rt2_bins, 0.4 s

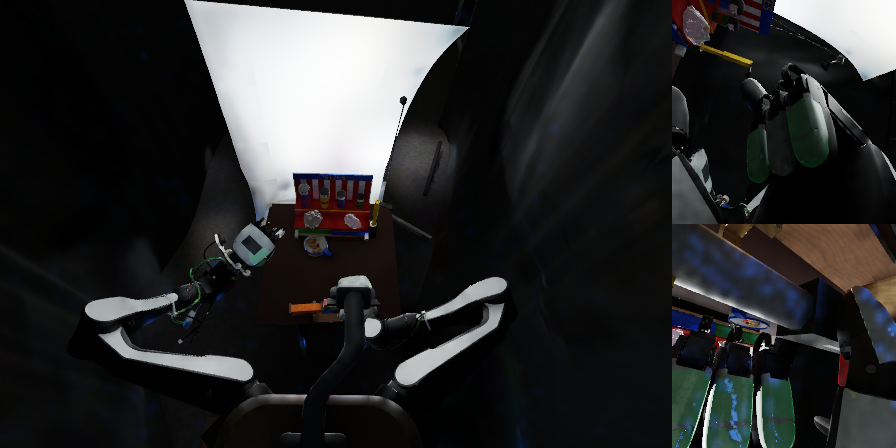R 265 -42 72, -4 77 -64, -100 -5 1, 29, tips 46 99 68, 47 45 73, 21 76 6, 35 74 -11, 48 72 -25. L 412 154 224, 33 -61 -72, 48 -55 69, 46, tips 30 -106 75, 31 -34 77, 20 -73 13, 36 -71 1, 49 -73 -16. Camera -101 -20 1123, 54 0 -84, 0 -100 1

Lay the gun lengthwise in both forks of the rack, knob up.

0 128 128 120 128 129 128 255 128 128 128 128 128 128 128 128 128 128 128 128 128 128 128 128 128 128 128 128 128 118 128 128 128 128 128 128 128 128 128 128 128 128 128 128 128
